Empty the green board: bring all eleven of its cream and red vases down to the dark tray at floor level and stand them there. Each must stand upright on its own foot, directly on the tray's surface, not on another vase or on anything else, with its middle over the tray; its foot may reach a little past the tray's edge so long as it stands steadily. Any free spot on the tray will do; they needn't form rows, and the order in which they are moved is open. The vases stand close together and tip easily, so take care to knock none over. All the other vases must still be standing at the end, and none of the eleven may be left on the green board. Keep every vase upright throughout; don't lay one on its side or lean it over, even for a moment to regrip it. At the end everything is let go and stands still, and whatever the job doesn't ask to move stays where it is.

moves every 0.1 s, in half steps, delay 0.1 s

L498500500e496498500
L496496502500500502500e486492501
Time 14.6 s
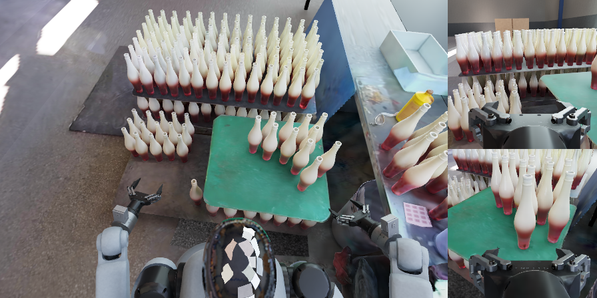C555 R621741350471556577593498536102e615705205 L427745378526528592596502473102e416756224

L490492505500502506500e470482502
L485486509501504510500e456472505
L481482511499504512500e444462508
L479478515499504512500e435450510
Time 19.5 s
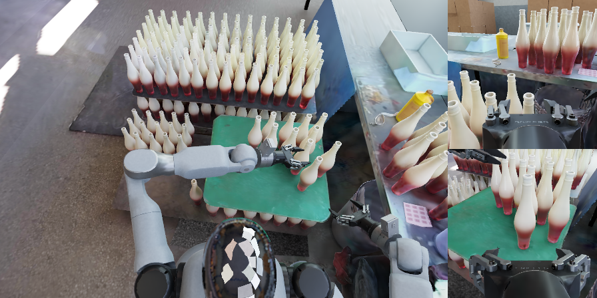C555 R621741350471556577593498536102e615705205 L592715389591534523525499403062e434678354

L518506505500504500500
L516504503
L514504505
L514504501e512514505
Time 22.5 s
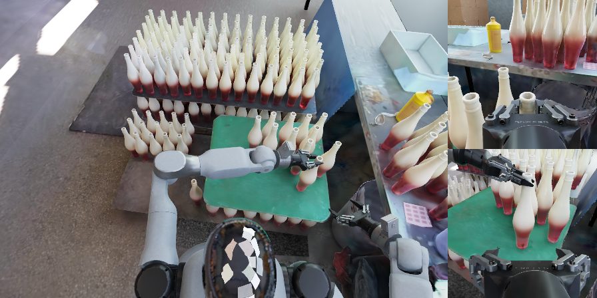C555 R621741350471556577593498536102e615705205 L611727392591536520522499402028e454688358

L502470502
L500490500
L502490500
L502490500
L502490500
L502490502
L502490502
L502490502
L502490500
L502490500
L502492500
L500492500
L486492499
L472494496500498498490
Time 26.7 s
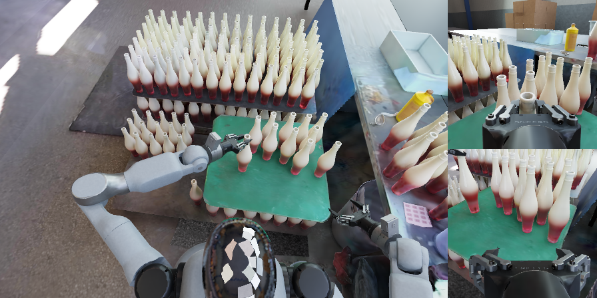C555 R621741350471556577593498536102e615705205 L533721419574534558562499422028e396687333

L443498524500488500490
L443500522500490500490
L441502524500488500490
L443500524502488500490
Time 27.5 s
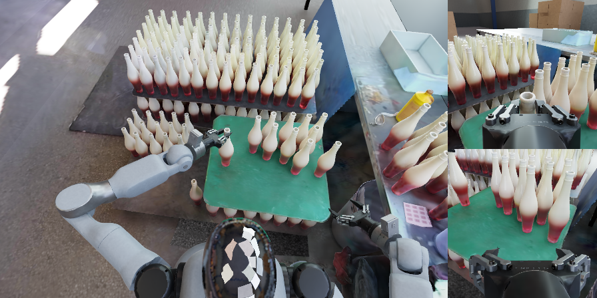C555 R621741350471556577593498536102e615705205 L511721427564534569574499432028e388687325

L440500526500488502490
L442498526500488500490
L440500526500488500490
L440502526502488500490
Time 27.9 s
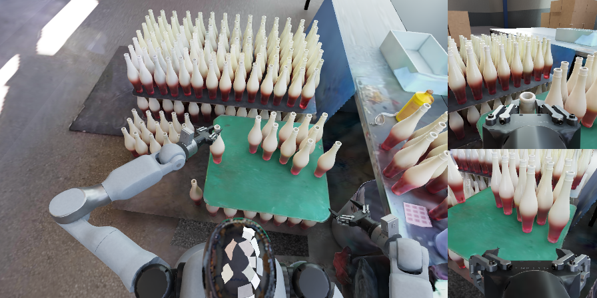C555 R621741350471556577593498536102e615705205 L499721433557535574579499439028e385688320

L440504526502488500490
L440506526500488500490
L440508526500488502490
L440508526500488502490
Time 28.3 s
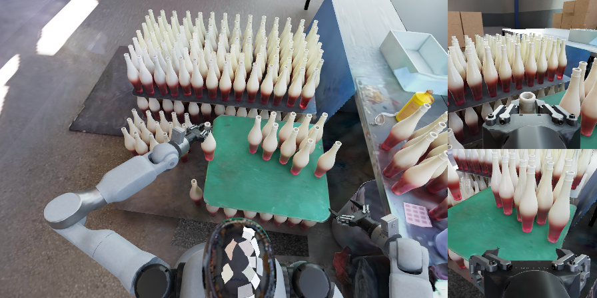C555 R621741350471556577593498536102e615705205 L487722437552534579584499445028e382688316

L439512524500490502490
L439514524500490500490
L439516524500490500490
L441516524500490500490
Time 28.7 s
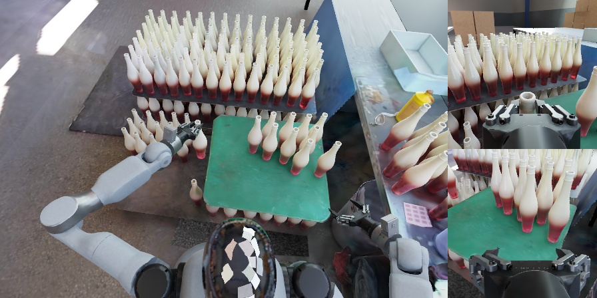C555 R621741350471556577593498536102e615705205 L477724441546535582587499451028e381689313

L441518524500490500490
L441518524500490502490
L443522524500490502490
L443524524502490500490
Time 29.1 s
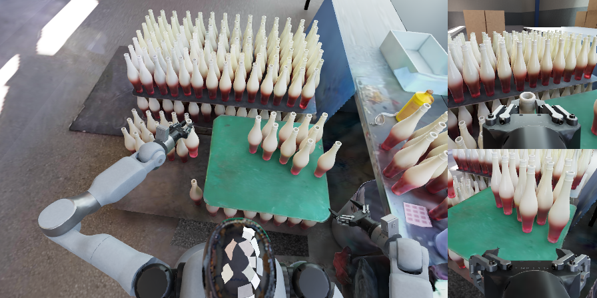C555 R621741350471556577593498536102e615705205 L465727447540535585591499457028e379690311

L445528522500492500490
L445532522500492500490
L447532521500492500490
L447538519500492502490
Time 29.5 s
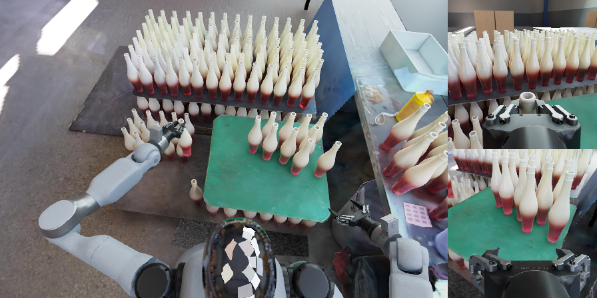C555 R621741350471556577593498536102e615705205 L456731451536534587592499462028e379692310

L449540519500492502490
L451542517500494500490
L457546515500494500490e502496506
L457548515500494502490e505494510
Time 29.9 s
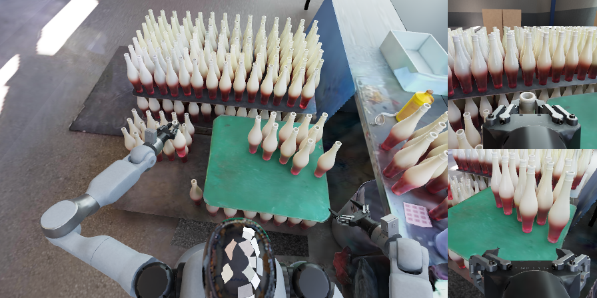C555 R621741350471556577593498536102e615705205 L445740455531534589594499467028e379693310

L463550514
L467548516500496500490
L469556512
L473560510498496500490
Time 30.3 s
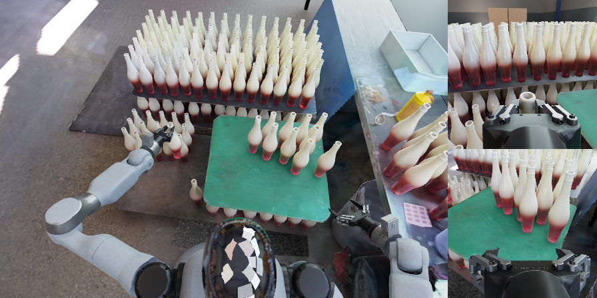C555 R621741350471556577593498536102e615705205 L438750458529534590595499470028e380694312

L474560508e511498521
L478560507e513496523
L482560507500498502490
L480558507
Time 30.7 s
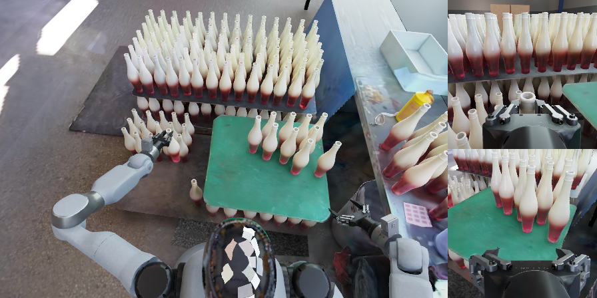C555 R621741350471556577593498536102e615705205 L434761459527534590596499471028e382695316

L486566503
L488566503e520504529
L492564501e522500533
L494562500
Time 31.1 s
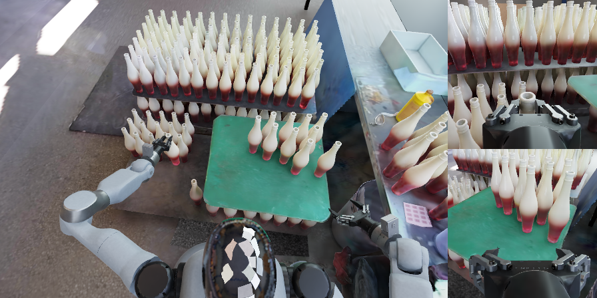C555 R621741350471556577593498536102e615705205 L432773460527534590596498472028e385698321

L492560503
L494566500
L496566498e530512534
L496560498e532506536
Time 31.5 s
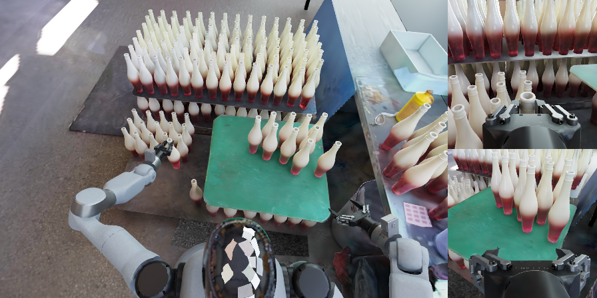C555 R621741350471556577593498536102e615705205 L432785460527534590596498472028e389702325

L496540498
L492530501
L494530500
L500532500e523504523
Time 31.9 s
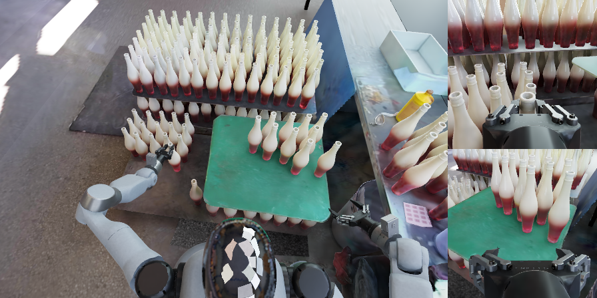C555 R621741350471556577593498536102e615705205 L432794460527534590596499472028e393703330

L498520502e521494523
L498514502
L494512502
L496514500
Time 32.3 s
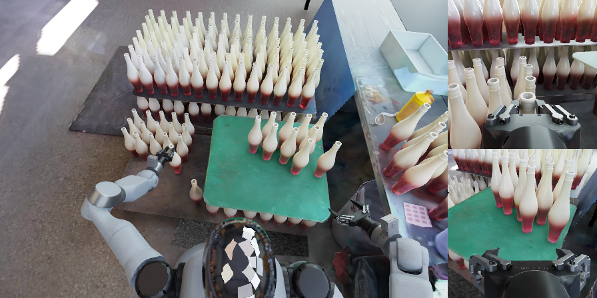C555 R621741350471556577593498536102e615705205 L432798460527535590596499472028e396704333

L498518498
L498510500e515496515
L498508502e517494517
L500508502
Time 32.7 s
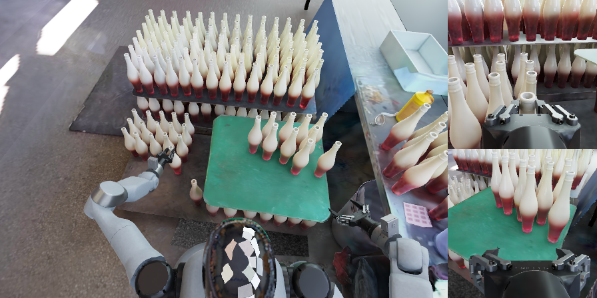C555 R621741350471556577593498536102e615705205 L432801460526535590596498472028e398705335

L494504502500498502535
L496504500500498502535
L498504498500500502530
L500510494498500502512
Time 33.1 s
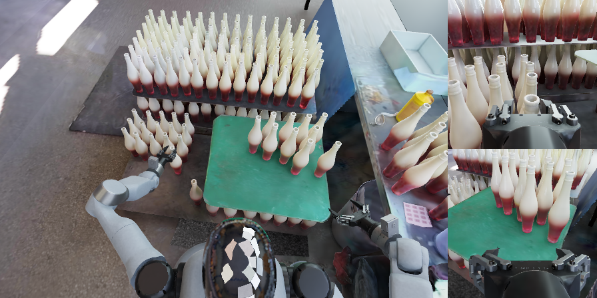C555 R621741350471556577593498536102e615705205 L432800461526534591596499473049e399705336

L498512494
L500510494
L500510494
L500510494
L500512494
L500512494
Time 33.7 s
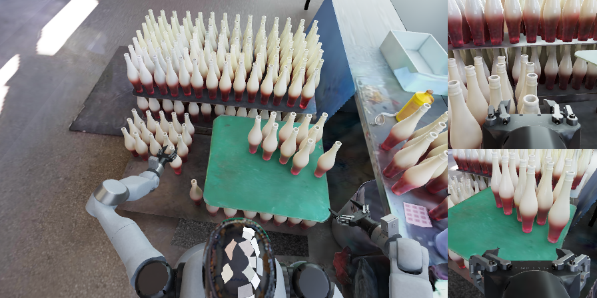C555 R621741350471556577593498536102e615705205 L432800461525534591596499473061e400705336

L500508494
L498508494
L498508496
L498506496
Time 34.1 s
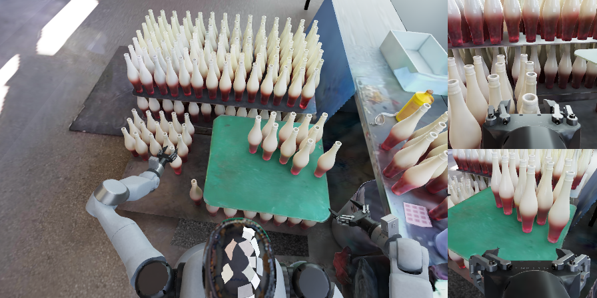C555 R621741350471556577593498536102e615705205 L432801461526534590596500473061e400705336

L498506496
L498506496
L498508496
L498508496
L498506496
L498506496
L498506496
L498506496
L498506496
L498504498
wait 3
L495480490
L495458480500502500500
L510426473502504498500
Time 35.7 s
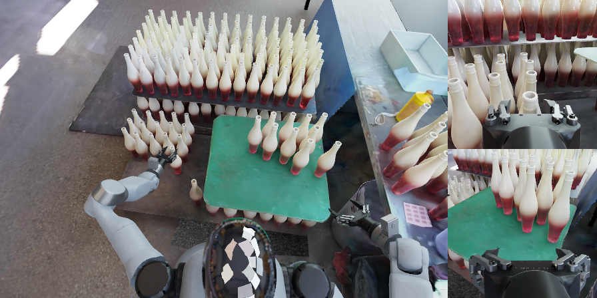C555 R621741350471556577593498536102e615705205 L431799459526535590596500473061e398702335

L530410466500506498500
L568412468500510498500
L592420472502512498500
L608430471500514498500
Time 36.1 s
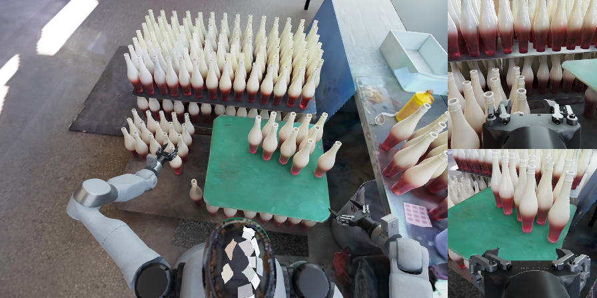C555 R621741350471556577593498536102e615705205 L435785454528535589595500470061e392692330

L603432473500514498500
L605428475500516498500
L605430473500516500500
L607428473502516500500e502470496
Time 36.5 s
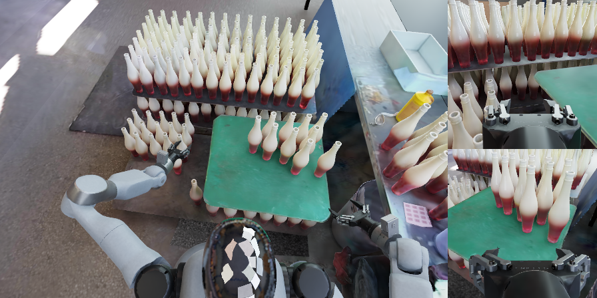C555 R621741350471556577593498536102e615705205 L458771447538535586591499460061e392682329

L607428473502518500500e504474496
L605426475502518498500
L603424477502518498500
L605426475500518498500
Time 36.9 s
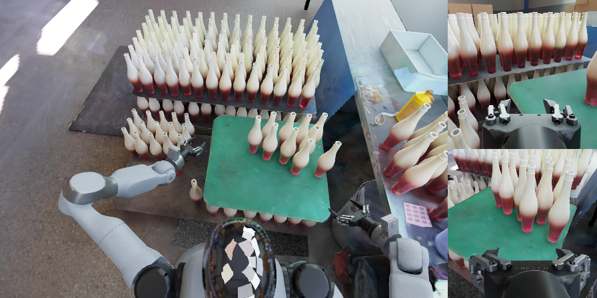C555 R621741350471556577593498536102e615705205 L478758442548535581586500449061e394676328

L607424475502518498500
L607424475502520498500
L605428473500520500500
L603424475502518500500
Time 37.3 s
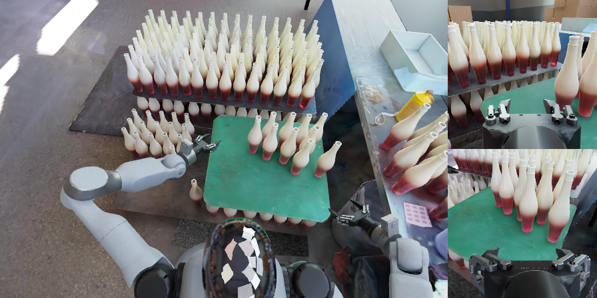C555 R621741350471556577593498536102e615705205 L498745437558535574579499439061e398669330

L607424473502520498500
L604426471502520498500
L601426476502518498500
L591432478502516498500
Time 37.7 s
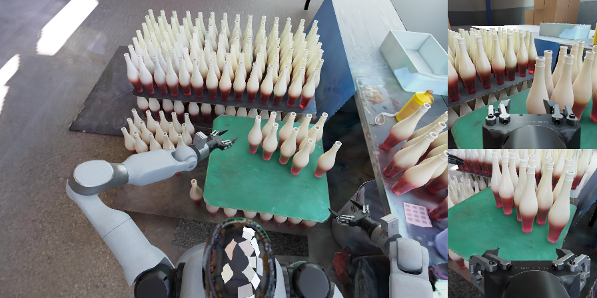C555 R621741350471556577593498536102e615705205 L518732432567535566570499429061e404663333

L581440481502514500500
L567452486502512500500
L561456486502512498500e521494511
L555468488500510500500e521498513
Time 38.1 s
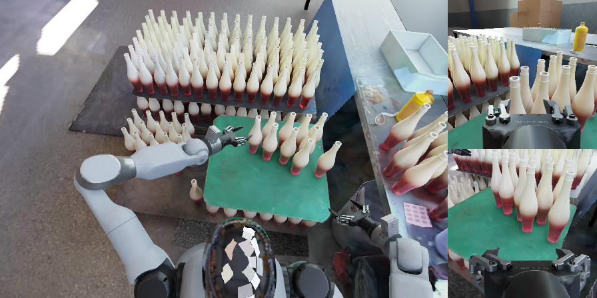C555 R621741350471556577593498536102e615705205 L533722428573535559563500422061e410659336

L559474486500510500500
L563480484500510498500
L561486484500510498500
L561492484500510498500
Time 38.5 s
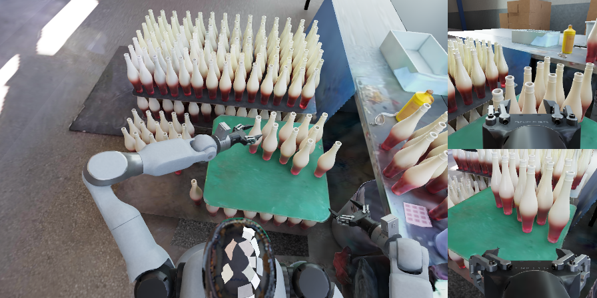C555 R621741350471556577593498536102e615705205 L545718425577535554558500418061e415658339

L561492484500510500500
L561494484500510500500
L563494484500510498500
L563496484500510498500
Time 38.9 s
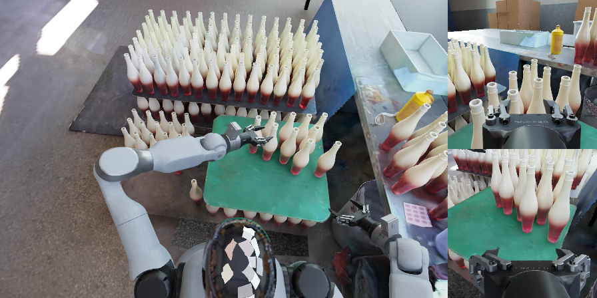C555 R621741350471556577593498536102e615705205 L557717421580535548552500414061e422658343

L563496484500510498500
L561494486500510498500
L561496486500508500500
L561496486500508500500
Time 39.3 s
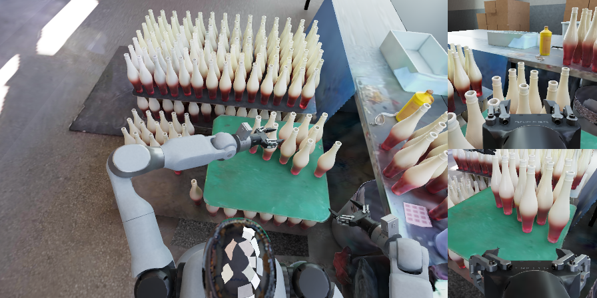C555 R621741350471556577593498536102e615705205 L567717419583535543546500411061e429659346

L563494484500508498500e533522520
L561496484500508498500e531528520
L561496484500508498500
L540494491
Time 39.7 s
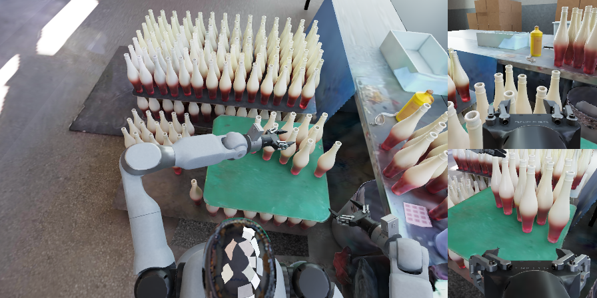C555 R621741350471556577593498536102e615705205 L580717415586535538541500409061e437662350

L532494494
L532496492500502500500
L537496488500504500500e515526513
L528496494500504498500e507530512
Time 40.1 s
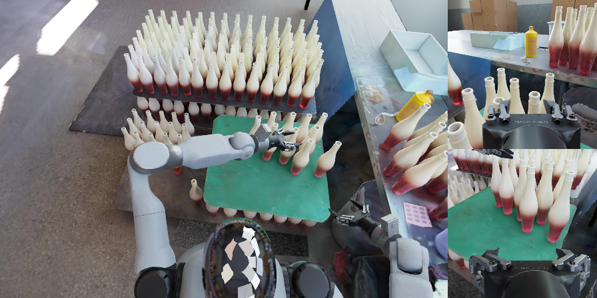C555 R621741350471556577593498536102e615705205 L587717413586535536539500408061e442663351

L522494497
L520494495
L520494493
L518496495500502500500e506522508
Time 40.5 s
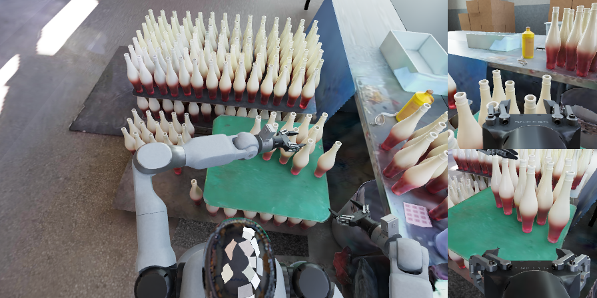C555 R621741350471556577593498536102e615705205 L591717412587534535537500407061e444667353

L518496495e505526510
L516494497
L512494497
L506496498
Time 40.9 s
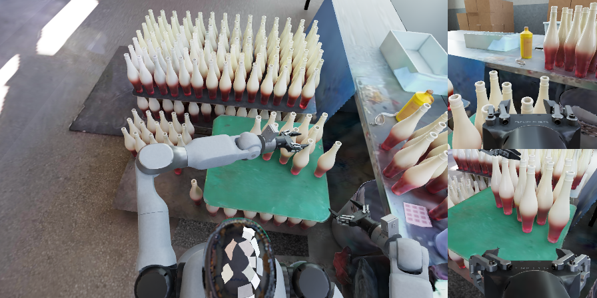C555 R621741350471556577593498536102e615705205 L594717412587535534537500407061e445670354

L502496500
L502496500
L502496500
L502496500
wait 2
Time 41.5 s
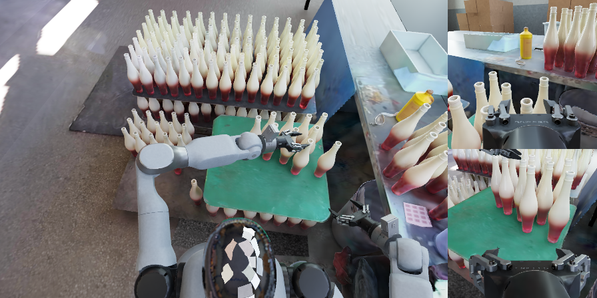C555 R621741350471556577593498536102e615705205 L594717412587535534537500407061e446670354

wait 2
L514514505
L527528510
L535538512
L533542514e531548514
L533540516e531552512
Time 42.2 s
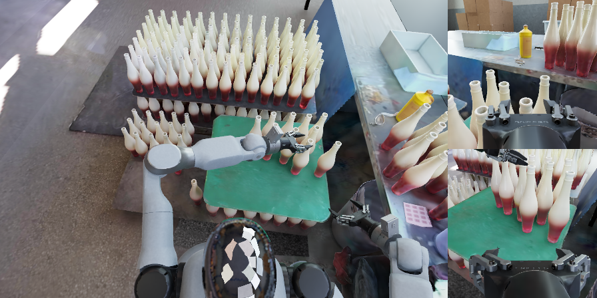C555 R621741350471556577593498536102e615705205 L600721413587534534536500407061e451674356

L533536516
L527526512
L519520509
L508514507500500500460e506524504
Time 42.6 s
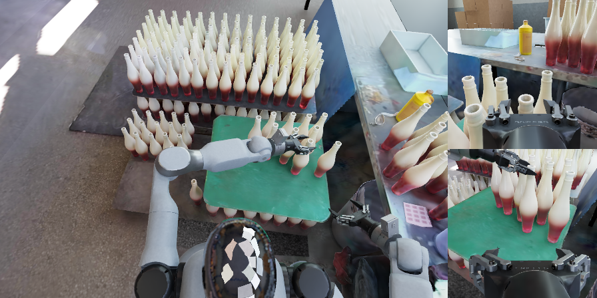C555 R621741350471556577593498536102e615705205 L605727415587534534537500407061e457681357

L502508504500502500460e498520502
L500500500498500498460
L496498502500500500469
L498498502500500500474
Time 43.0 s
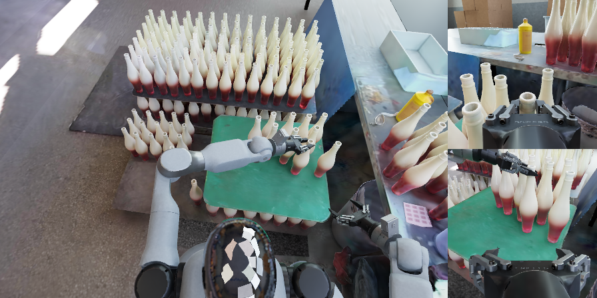C555 R621741350471556577593498536102e615705205 L607729416588535534536500407028e458684358

L498498502500500500474
L498498502500500500474
L498490502
L498480502
L498458502
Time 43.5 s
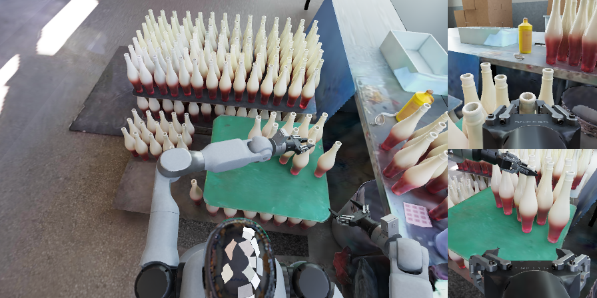C555 R621741350471556577593498536102e615705205 L606729416587535534536500407028e458683358

L500436502e490490499
L504446500e492496501
L504470500
L500490500
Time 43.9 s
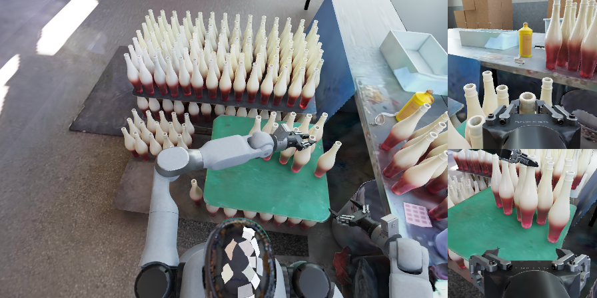C555 R621741350471556577593498536102e615705205 L606722416587536534536500407028e457682357

L500490502
L500490502
L500490502
L500490502
L500490502
L500492502
L502492502
L502494500
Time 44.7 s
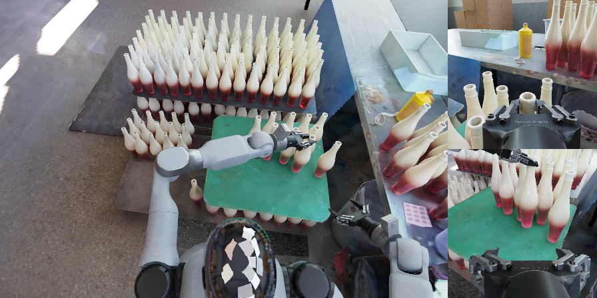C555 R621741350471556577593498536102e615705205 L606722416587535534536500407028e456682357

L500496500
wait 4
L491498489
L481498479500498500490
L466500470500496500490
L458500465500496500490
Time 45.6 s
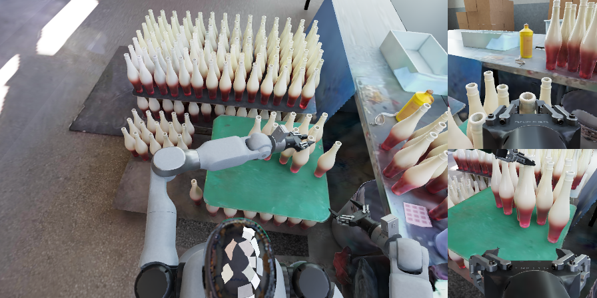C555 R621741350471556577593498536102e615705205 L603721414587535535538500407028e452682357

L450502471500496500490e442512496
L447500479500494500490e441516494
L443502492498494500490
L444504496498496500490
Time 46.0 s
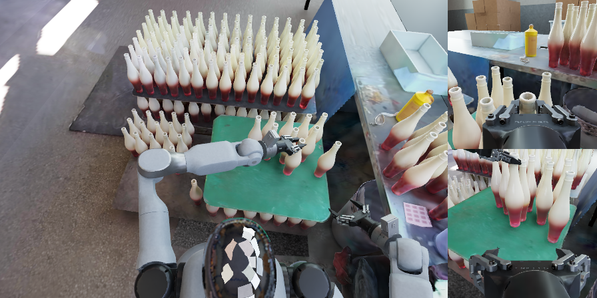C555 R621741350471556577593498536102e615705205 L592721411585534539542500409028e441682356

L442504506500494500490
L441504512500492500490
L437504514500492500490
L431506518500492502490
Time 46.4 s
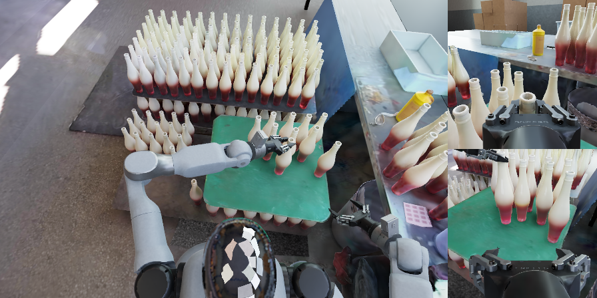C555 R621741350471556577593498536102e615705205 L580721412584534543546499411028e431683354

L429504519500490502490
L451504511500494502490
L452506509500494500490
L441508512500492500490
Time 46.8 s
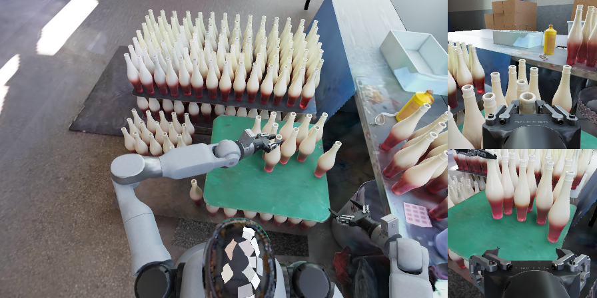C555 R621741350471556577593498536102e615705205 L568720416581534548551499414028e422682350

L427508521500488502490
L449506513498492502490
L453504511498494502490
L441506514500492502490
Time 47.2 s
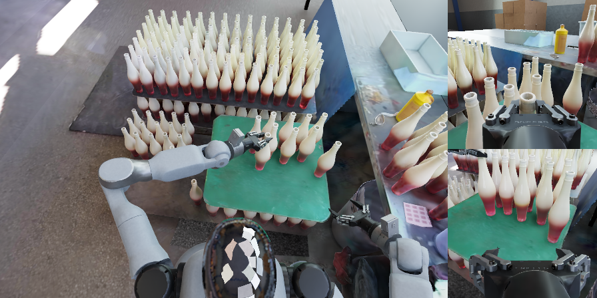C555 R621741350471556577593498536102e615705205 L556721420577534553557499418028e414682346

L427506521500488502490
L449506513500492500490
L451504511500492500490
L441506514500490502490
